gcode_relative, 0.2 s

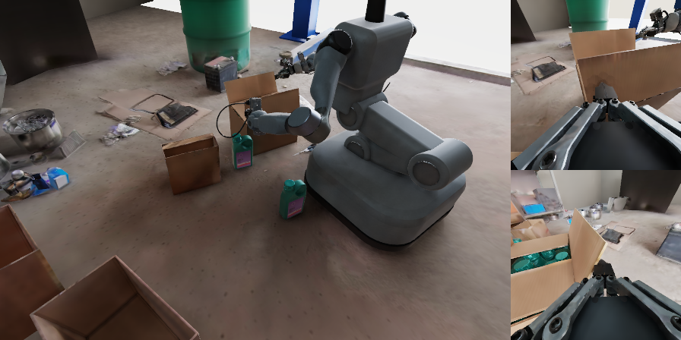R 644 -13 297, 42 84 -36, 89 -45 -1, 0. L 382 327 317, 83 -43 -35, -45 -89 0, 0. Camera -709 1080 1105, 60 -43 -68, -58 -81 0

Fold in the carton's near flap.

T1 G91 G1 X-33.7 Y5.0 Z14.7
T2 G91 G1 X32.5 Y-5.3 Z-24.3 A-0.1 B-0.1 C0.0 S0.2
